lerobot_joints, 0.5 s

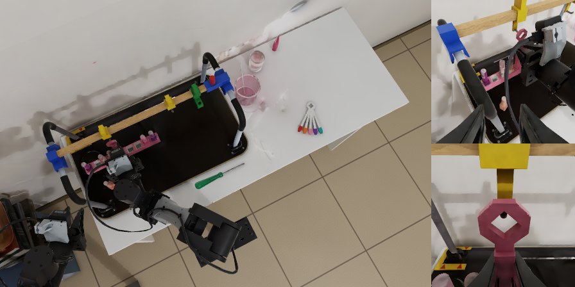R joints 37 89 36 45 37 4, 395 -80 191, 99 -1 -11, -1 -100 1, 14. L joints -40 51 57 -34 -8 -4, 245 71 297, 76 -46 -46, -52 -85 0, 33. Camera 15 -224 1249, 23 -12 -97, -45 -89 0
{"right_j1.pos": 37.1, "right_j2.pos": 89.3, "right_j3.pos": 36.1, "right_j4.pos": 45.1, "right_j5.pos": 37.2, "right_j6.pos": 4.5, "right_grip.pos": 14, "left_j1.pos": -40.5, "left_j2.pos": 50.6, "left_j3.pos": 56.9, "left_j4.pos": -33.8, "left_j5.pos": -7.9, "left_j6.pos": -4.1, "left_grip.pos": 34}

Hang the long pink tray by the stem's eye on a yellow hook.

{"right_j1.pos": 35.0, "right_j2.pos": 92.5, "right_j3.pos": 39.3, "right_j4.pos": 44.8, "right_j5.pos": 34.9, "right_j6.pos": 4.3, "right_grip.pos": 0, "left_j1.pos": -40.5, "left_j2.pos": 50.6, "left_j3.pos": 56.9, "left_j4.pos": -33.8, "left_j5.pos": -7.9, "left_j6.pos": -4.1, "left_grip.pos": 35}
